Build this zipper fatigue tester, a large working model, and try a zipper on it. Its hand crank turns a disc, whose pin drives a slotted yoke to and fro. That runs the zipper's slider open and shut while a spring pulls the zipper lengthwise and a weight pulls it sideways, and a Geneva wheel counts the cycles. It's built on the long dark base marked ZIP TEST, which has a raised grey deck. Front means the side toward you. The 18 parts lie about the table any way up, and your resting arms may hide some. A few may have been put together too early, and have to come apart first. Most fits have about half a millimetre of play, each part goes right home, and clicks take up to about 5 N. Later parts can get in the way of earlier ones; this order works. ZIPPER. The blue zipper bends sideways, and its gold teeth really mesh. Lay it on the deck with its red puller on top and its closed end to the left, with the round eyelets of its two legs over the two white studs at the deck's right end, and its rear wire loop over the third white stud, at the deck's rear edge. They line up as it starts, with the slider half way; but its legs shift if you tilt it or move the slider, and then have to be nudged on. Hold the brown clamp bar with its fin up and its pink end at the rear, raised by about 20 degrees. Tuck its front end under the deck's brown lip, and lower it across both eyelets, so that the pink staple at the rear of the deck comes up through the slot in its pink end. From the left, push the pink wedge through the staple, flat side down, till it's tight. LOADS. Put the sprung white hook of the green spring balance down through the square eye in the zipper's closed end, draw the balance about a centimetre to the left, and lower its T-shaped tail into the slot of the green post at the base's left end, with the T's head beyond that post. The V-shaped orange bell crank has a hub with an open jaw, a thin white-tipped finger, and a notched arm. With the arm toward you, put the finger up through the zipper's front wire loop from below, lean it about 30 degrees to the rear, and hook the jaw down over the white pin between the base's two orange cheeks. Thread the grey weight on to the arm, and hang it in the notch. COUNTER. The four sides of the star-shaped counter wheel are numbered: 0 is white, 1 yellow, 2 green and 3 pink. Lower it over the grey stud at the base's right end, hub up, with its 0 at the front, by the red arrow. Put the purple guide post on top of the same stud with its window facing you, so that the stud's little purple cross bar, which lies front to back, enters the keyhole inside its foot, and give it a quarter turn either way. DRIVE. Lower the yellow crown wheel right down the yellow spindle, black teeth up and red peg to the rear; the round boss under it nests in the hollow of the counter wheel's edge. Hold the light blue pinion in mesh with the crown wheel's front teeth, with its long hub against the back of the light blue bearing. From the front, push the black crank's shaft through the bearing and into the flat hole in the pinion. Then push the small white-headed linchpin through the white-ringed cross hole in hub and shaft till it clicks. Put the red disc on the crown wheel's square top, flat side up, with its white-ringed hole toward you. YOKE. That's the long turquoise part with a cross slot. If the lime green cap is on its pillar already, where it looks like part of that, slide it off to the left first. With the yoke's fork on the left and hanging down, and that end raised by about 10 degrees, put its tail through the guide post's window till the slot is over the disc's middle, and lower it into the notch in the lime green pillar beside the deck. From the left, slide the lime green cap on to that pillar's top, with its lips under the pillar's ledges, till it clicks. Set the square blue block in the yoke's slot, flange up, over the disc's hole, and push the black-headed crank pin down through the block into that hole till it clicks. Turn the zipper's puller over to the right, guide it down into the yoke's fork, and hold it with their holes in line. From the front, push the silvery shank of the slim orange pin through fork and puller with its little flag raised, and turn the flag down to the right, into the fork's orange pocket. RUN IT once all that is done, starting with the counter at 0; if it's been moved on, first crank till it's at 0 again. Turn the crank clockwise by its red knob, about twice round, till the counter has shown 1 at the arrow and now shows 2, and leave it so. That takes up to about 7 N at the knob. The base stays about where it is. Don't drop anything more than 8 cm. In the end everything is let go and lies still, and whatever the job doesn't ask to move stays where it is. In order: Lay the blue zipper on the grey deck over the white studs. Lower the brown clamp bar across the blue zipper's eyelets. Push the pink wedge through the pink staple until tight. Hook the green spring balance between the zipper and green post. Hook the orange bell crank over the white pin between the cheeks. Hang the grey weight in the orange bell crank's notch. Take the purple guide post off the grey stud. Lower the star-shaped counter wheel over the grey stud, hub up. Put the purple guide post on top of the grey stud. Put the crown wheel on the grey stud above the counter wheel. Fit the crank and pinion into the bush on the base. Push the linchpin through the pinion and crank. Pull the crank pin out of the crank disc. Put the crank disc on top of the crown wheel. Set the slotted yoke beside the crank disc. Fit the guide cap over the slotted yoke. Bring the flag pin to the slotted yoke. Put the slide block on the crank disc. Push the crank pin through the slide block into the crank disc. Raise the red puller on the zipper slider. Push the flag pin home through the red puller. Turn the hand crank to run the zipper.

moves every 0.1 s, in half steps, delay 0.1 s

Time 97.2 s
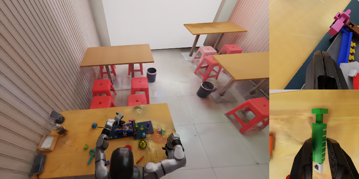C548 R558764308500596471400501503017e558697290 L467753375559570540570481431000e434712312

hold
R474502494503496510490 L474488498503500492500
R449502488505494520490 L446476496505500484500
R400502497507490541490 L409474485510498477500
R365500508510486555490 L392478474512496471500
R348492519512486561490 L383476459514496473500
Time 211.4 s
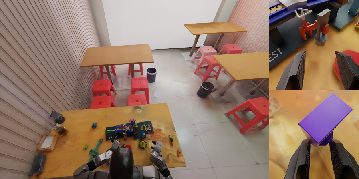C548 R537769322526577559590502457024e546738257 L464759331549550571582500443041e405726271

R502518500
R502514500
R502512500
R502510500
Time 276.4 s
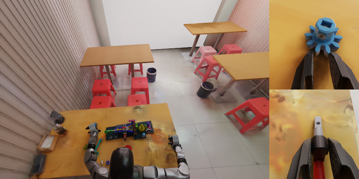C548 R569769340493563578600501508020e562710271 L389771370466558574591501541019e414727293

R500470500 L503474490
R498454506 L495458488
R497452510 L499456490
R493456512 L503462492
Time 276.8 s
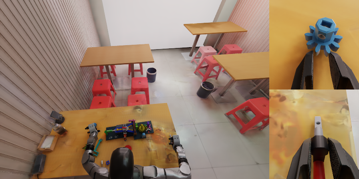C548 R570765339494565576600500509020e563705271 L390767368466558574591502541019e412726291

R495468512506502502490 L500476494
R497480512 L498486498
R497488512 L496494498
R499492508 L492494497
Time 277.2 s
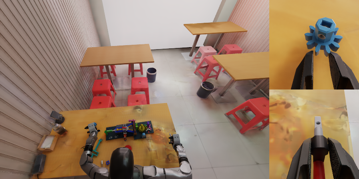C548 R569761339493564577600500509020e562701271 L391764367467559574592502540019e410724289

R502494504 L494494500
R500494504 L492494499
R500496504 L494496500
R500496504 L496498500
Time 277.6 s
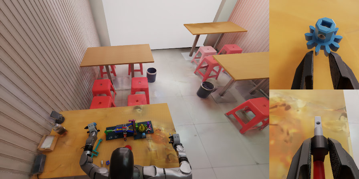C548 R569761340493563577600501508020e562701271 L390764367466558574591501541019e410724289

L496498500
hold
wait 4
R480494493506494506490
R461488487511488513490
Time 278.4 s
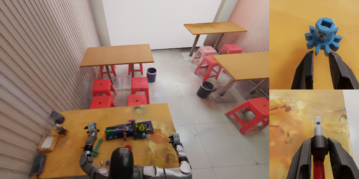C548 R569760340493563577600501508021e562701271 L390764367466558574591501541019e410724289

R410474491522476532490
R369460502533466547490
R349452503536464555490
R348450499534462553490
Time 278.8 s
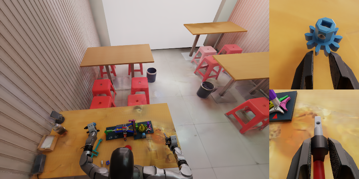C548 R554756339472548583596519522021e562703268 L390764367466558574591501541019e410724289

R348448495533462549490
R348448491531462544490
R348452489525464542490
R346456489521466540490
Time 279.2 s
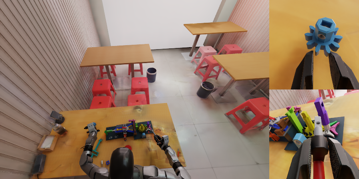C548 R528746340445517582580538546021e561712266 L390764367466558574591501541019e410724289

R344464489512468533490
R342474488504468528490
R341486484495466518490
R339496480489466511490
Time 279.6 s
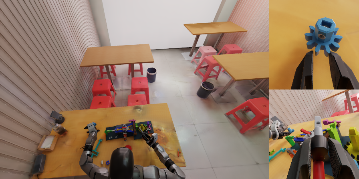C548 R502738341430496571561548563021e557725271 L390764367466558574591501541019e410724289

R340506468486464499490
R340514462485464491490
R345528448484462477490
R348538439484462469490
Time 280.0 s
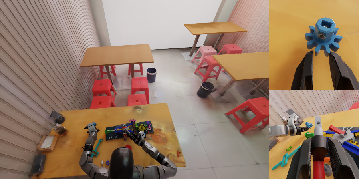C548 R476737339418500557549553569021e549733284 L390763367466558574591501541019e410724289

R361558424491462453490
R372570416496460444490
R402586421507464428490
R425596424516466423490
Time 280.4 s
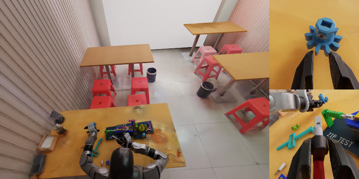C548 R452746328412526539547542578021e536736297 L390763367466558574591501541019e410724289

R456594441524472426490
R475586456527476432490
R486564477524484450490
R487546487519488465490
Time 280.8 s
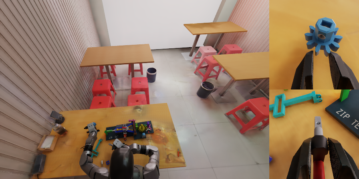C548 R445761321425557533547511588021e524734306 L390763367466558574591501541019e410724289

R491524491511492483490
R492506493508494495490
R490494493506494500490
R491492491504494500490
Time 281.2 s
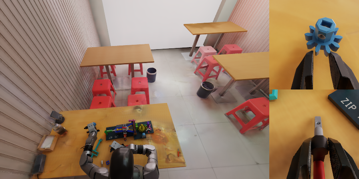C548 R445766320431564534545502589021e520733307 L390763367466558574591501541019e410724289

R489492491504494502490
R489490489504494502490
R491492491504494502490
R492492495
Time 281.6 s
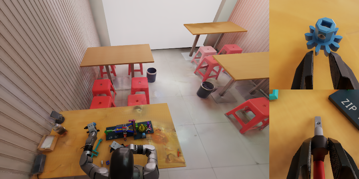C548 R444766320431564534544501590021e519733307 L390763367466558574591501541019e410724289

R496496498
hold
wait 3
R500506498
R500512500
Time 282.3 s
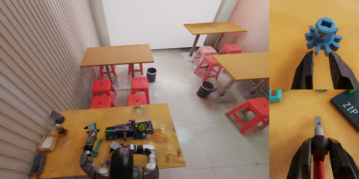C548 R444765320430563533543500590021e519733308 L390763367466558574591501541019e410724289

R500510500
R500512502
R502512502
R502514502
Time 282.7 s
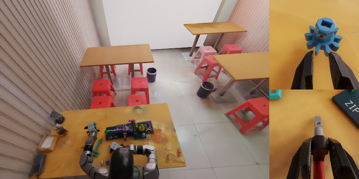C548 R444767319430563533542500591021e519734307 L390763367466558574591501541019e410724289

R502510502
R502510504
R502508502
R502508502
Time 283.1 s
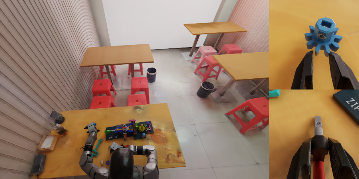C548 R444768319430563533542500591021e519734307 L390763367466558574591501541019e410724289

R500506500
R502504502
hold
hold
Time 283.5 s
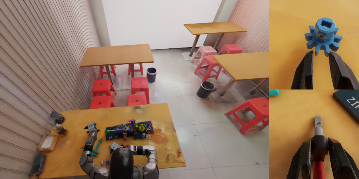C548 R444769319430563533542500591021e519734307 L390763367466558574591501541019e410724289

hold
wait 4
R500500498
R498498496
R498498496500500500515
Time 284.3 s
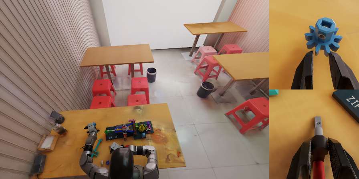C548 R444769320430563533543500590021e519734306 L390763367466558574591501541019e410724289

R498498496500498500515
R498498496500498500510
R498500496
hold
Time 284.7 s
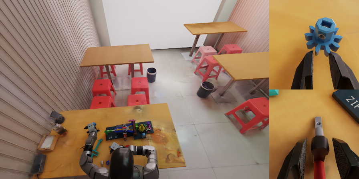C548 R444769319430563534543500590034e520734306 L390763367466558574591501541019e410724289

hold
R504494494
R513488493
R525476488
R533468484
R533466482
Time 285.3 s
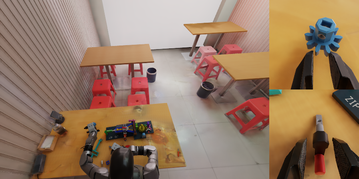C548 R447766318430563534542499591034e522734307 L390763367466558574591501541019e410724289

R529468482
R519480489
R508490495
hold
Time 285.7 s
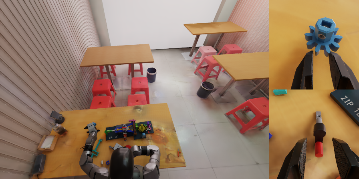C548 R451761315429563533542499591034e526733307 L390763367466558574591501541019e410724289

hold
hold
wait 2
R512490505493500510500 L502472498504502504490
R522478506488500521500 L504444496505504508490
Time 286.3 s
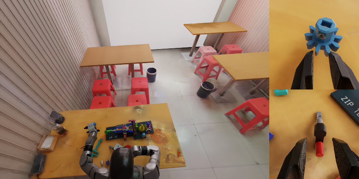C548 R452761315429563533542500591034e528732306 L390763367466558574591502541019e409724288

R531456508481498537500 L525432492512516523490
R533440510481496547500 L543438489517528535490
R537430515480496553500 L582452482527542542490
R535424513478496555500 L608458478537552543490
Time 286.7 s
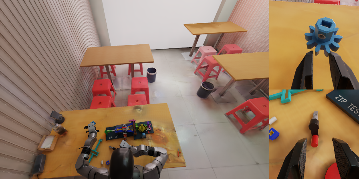C548 R459756317419553525541521589034e540730301 L393753365466547581594513532019e405722282

R537422515478496557500 L633468468542556533490
R541422515476496558500 L639466460544556523490
R545426519476498556500 L640464448543554513490
R547428519478498553500 L635464438542550507490
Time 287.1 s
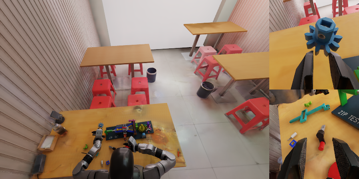C548 R467745318405527517528546584034e551726293 L414749359488523596596527505019e404723273

R537440517483500543500 L632462428540548501490
R529454514488500531500 L628460421538546495490
R515474511493500518500 L623458411537544491490
R509488509497502508500 L615456404537544487490
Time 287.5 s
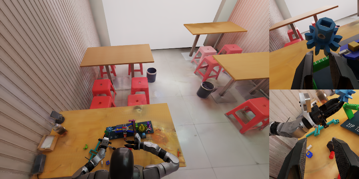C548 R472736320401506514515560578034e554724288 L436743347515501599594529485019e404726266

R504496504 L601458403533540484490
R504496504 L591460404529536484490
R502498502 L568472423521526486490
L551482438517520487490
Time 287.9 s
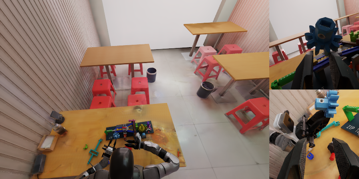C548 R473735321401504515514561578034e554724288 L452736332536480591591528470019e406728261

L527492462509512491490
L514502479500506494490
L507504490
L505506492
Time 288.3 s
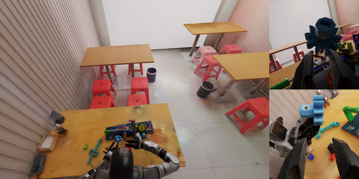C548 R473735321401504515514561578034e554724288 L457734327541472587590527466019e407730259

L505506492
L505506492
L502504494
L502502496
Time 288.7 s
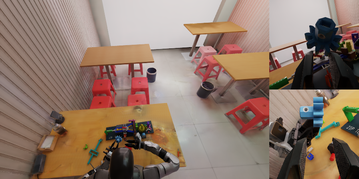C548 R473735321401504515514561578034e554724288 L457734326541473587590526465019e407730259

hold
hold
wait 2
R486498503500498500495
R473498506500498502495
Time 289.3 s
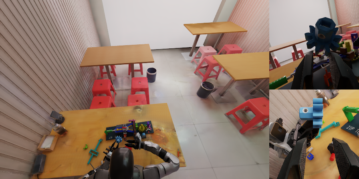C548 R473735321401504515514561578033e554724289 L457734326541474587590525465019e407730259

R459502507
R455508507
R458510505
R464512503
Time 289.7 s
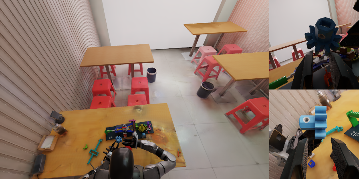C548 R466734322401501514512562578030e550727292 L457734326541474587590524465019e407730259

R478510500
R490508499
R496506500
R496504498
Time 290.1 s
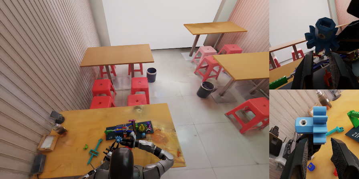C548 R463735323401502515513562577030e547729294 L457734326541474587590525465019e407730259

R496504498500498496477
R496502498500498498477
R496502498500498498490
R498502498500500498492
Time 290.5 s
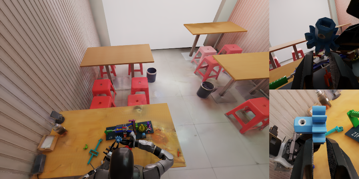C548 R462735323401503514513562577015e547729294 L457734326541474587591524465019e407730259

R498502498500500500492
R498502498500500500492
hold
hold
hold
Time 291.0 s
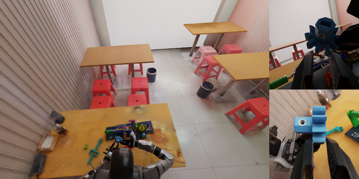C548 R462735323401503514513562578015e547729294 L457735326540474588591524466019e407730259

hold
L500502500
L498502500500498500490
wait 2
L500500500500500500514
L500500500500500500514
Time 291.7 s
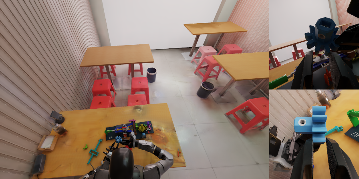C548 R462735323401503514513562577015e547729294 L457735326540474588591524466021e407730258

L500500500500500500509
R500496500 L504500498
R500494500 L504500498
R500496500 L504500498
R500496500 L501502490
R500496500 L495504482
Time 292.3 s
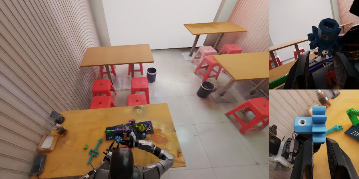C548 R462736323401504514514562577015e547729294 L456735326539474588591524467030e407730258

R500496502 L488510467
L475512460
L469514462
L473512464
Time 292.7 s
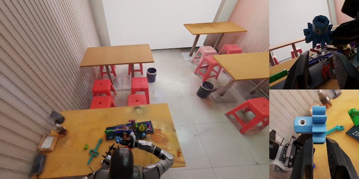C548 R462735322401503514513562577015e547730294 L455737319541474587590524464031e406728255

L480508478
L487504491
L490502499
L490504501
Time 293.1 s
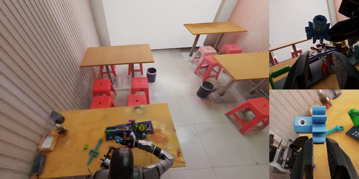C548 R462735322401503514513562577015e547729294 L453737316542473587590524464031e406727253

L490504501
L490504501
L492504501
L496504502
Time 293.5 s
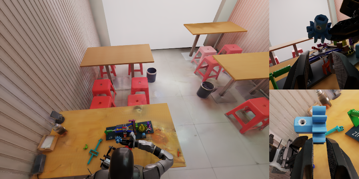C548 R462735322401503514513562577015e547729294 L452737316541473587591524465031e406726253

hold
hold
hold
R530500506505494490490
R557502512508490479490
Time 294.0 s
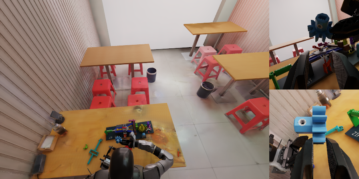C548 R463735323401504514513561578015e548728295 L452738316540473588591524466031e406726253

R586506528515476457490 L520484507501510508511
R597506541518468445490 L541468513503518514511
R598512553521466437490 L579464520504536528506
R594522553517470435490 L605474524503548538500
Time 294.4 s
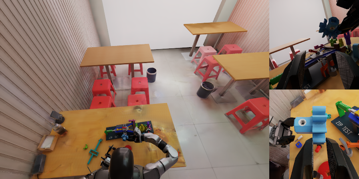C548 R477735329404529502515545588015e552714299 L457735317549475583585532459041e404725256

R587530551515472437490 L611496518498554550500
R587532551515476439490 L605512512494554556500
R584534552517476439490 L586530502489552561500
R582532554519476439490 L572538497489550565500
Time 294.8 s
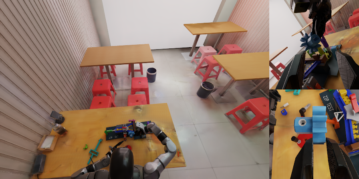C548 R491737338422561490509528596015e548704306 L476732321579494561554555436042e403723268

R586534560523474436490 L549548494487546569500
R591536567525472432490 L531552492487542571500
R589540567525470430490 L505554492485534573500
R588542563525472432490 L488552493484530575500
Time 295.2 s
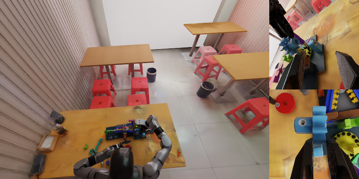C548 R504741349452587489497511599015e541700312 L485740320587533536507564424042e404720281

R567544547518480449490 L462548497482524579500
R548544532513488465490 L446546500482518581500
R525526518507494482490 L422536502482510581500
R515512509505500490490e494490504 L407528507482502581500
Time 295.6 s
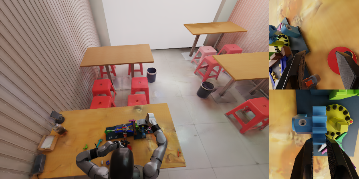C548 R513748356478597494485503599015e535700315 L480748319565574517465550420042e407713292

R508502507e496484502 L387514512484492583500
R504500502 L377506513486484583500
R504500500 L379506507486478577500
R504496504 L385512504489472569500
